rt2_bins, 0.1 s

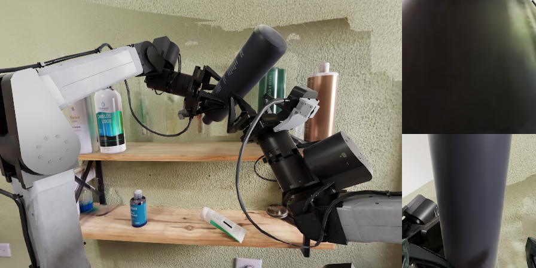R 161 -108 453, 54 29 79, 51 -86 -3, 98. L 241 -59 465, -1 -97 -26, 71 -19 68, 71. Camera -234 5 444, 99 -1 -16, -1 -100 -2

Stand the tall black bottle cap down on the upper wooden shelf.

0 132 130 136 129 128 127 0 128 128 128 128 128 128 109
